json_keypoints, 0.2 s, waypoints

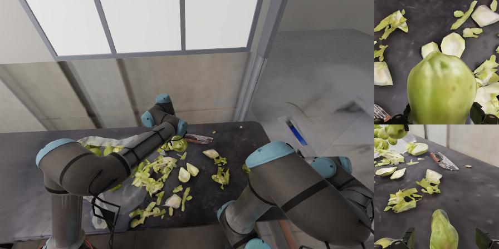R 399 -540 165, 47 57 -68, 75 -67 -4, 87. L 594 -32 173, -18 -19 -97, -33 93 -12, 81. Camera -44 -50 974, 70 -5 -71, -8 -100 -1
{"right": {"points": [342.1, -608.0, 246.0, 358.6, -504.2, 167.1, 438.5, -575.6, 162.8]}, "left": {"points": [615.3, -9.4, 288.9, 577.0, 15.4, 167.1, 610.7, -78.8, 179.0]}}

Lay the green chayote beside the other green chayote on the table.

{"right": {"points": [342.1, -608.2, 246.2, 358.5, -504.3, 167.2, 438.7, -575.9, 162.9]}, "left": {"points": [601.2, -86.0, 295.4, 562.6, -91.4, 177.9, 594.3, -143.0, 185.7]}}
